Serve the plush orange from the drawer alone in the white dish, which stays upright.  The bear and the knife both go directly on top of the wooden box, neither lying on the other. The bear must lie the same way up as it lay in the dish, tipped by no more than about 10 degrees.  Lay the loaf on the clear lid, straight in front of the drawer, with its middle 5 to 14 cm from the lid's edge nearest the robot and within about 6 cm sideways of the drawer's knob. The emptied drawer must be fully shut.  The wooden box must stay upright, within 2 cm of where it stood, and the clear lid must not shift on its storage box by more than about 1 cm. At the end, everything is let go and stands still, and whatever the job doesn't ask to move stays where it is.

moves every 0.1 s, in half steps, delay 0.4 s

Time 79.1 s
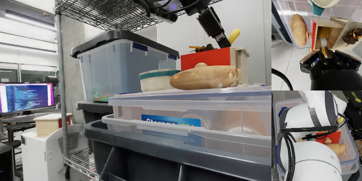C501 R559478345545589494554478582019e441412268

hold
R501500498503502503490
hold
hold
R500498500
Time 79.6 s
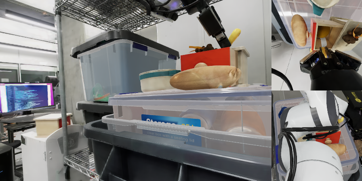C501 R559478345544590495554478581019e441412268

R498500499501500503490
R499500497
hold
R499500497501500503490
hold
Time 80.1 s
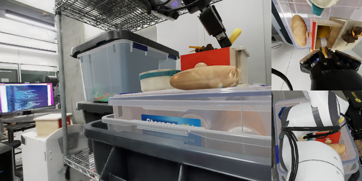C501 R559478345543590496555477581019e441412268

R499498497503500503490
hold
R501498498503500503490
R501498498503500503490
R501498498503500503490
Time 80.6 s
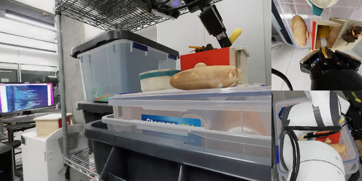C501 R559478344542591497555477580019e441412268

R501500498503500503490
R500500500503500503490
R500500500503500503490
R501500498503500503490
R501500498503500503490
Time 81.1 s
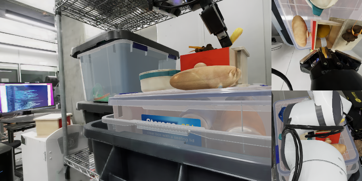C501 R559477344540592499555477580019e441412267

R501500498503502503490
R500500500503502503490
R500498500503500503490
R502500501503500503490
R503500499503500503490
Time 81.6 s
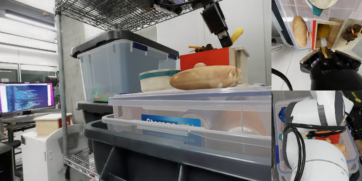C501 R560477344538593500556477579019e442412267

R503500499503500503490
R503500499503500503490
hold
R503500499503500503490
hold
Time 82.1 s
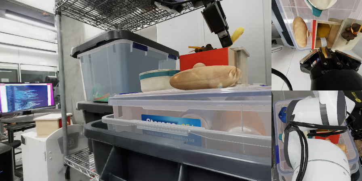C501 R559477344536593502557476579019e442412267

R503502499503502503490
R504502500503502503490
R504502500503500503490
R504500501503500503490
R504500500
